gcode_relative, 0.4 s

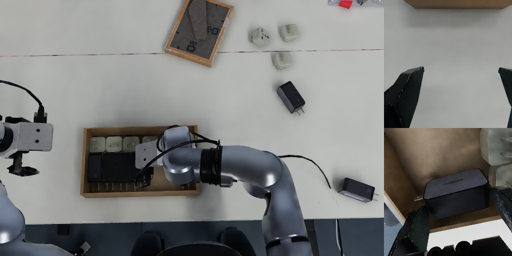R 258 21 46, -2 -7 -100, 100 1 -2, 66. L 274 318 113, 1 -26 -97, -100 -1 0, 72. Camera 54 11 917, 31 -1 -95, -2 -100 0

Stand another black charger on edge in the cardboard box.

T1 G91 G1 X0.0 Y0.0 Z0.0 A0.0 B0.0 C0.0 S55.0
T2 G91 G1 X0.0 Y0.0 Z0.0 A0.0 B0.0 C0.0 S72.0
